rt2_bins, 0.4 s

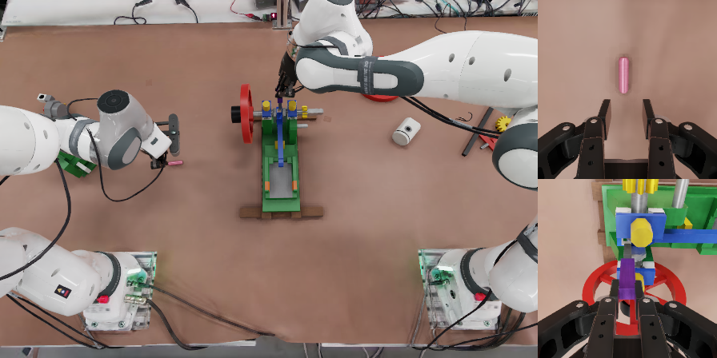R 507 16 229, 0 33 -94, -100 -2 -1, 16. L 369 397 76, 2 2 -100, -99 -12 -2, 34. Camera -47 30 1042, 33 2 -94, -1 -100 -3

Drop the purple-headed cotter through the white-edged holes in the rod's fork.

0 129 129 129 128 128 128 255 128 129 118 128 128 131 157
